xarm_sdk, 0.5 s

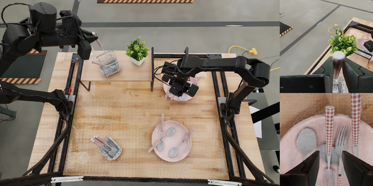R 99 -177 82, 0 -1 -100, 54 84 -1, 29. L 171 208 411, 48 -71 -51, -83 -56 1, 11. Camera -271 9 910, 38 3 -92, 2 -100 -2
right.set_servo_cartesian([98.7, -177.2, 81.6, -179.5, 0.2, 147.4])
right.set_gripper_position(299)
left.set_servo_cartesian([170.7, 208.3, 410.9, 179.2, -59.6, -55.0])
left.set_gripper_position(112)

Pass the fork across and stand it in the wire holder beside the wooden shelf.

right.set_servo_cartesian([98.4, -178.2, 39.1, -179.7, 0.1, 148.0])
right.set_gripper_position(295)
left.set_servo_cartesian([179.8, 196.7, 335.0, 179.1, -56.9, -54.8])
left.set_gripper_position(0)
